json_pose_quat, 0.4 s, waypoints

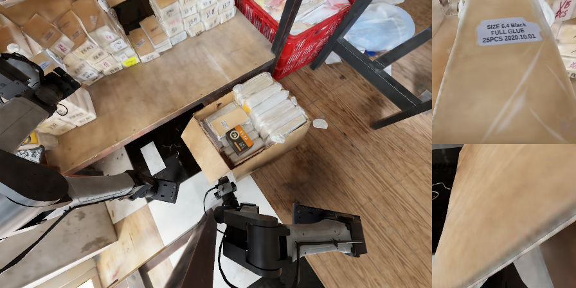R 93 74 90, 77 54 -33, 56 -83 -3, 0. L 288 657 414, 55 69 -47, 78 -62 0, 94. Camera 68 25 777, 25 13 -96, 17 -98 -9
{"right": {"position": [0.093, 0.074, 0.090], "rotation": [0.185, -0.781, -0.231, -0.550], "gripper": 0.000}, "left": {"position": [0.288, 0.657, 0.414], "rotation": [0.223, -0.774, -0.372, -0.461], "gripper": 0.094}}

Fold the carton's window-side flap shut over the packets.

{"right": {"position": [0.096, 0.071, 0.075], "rotation": [0.169, -0.782, -0.252, -0.544]}, "left": {"position": [0.309, 0.631, 0.383], "rotation": [0.198, -0.789, -0.306, -0.494], "gripper": 0.053}}
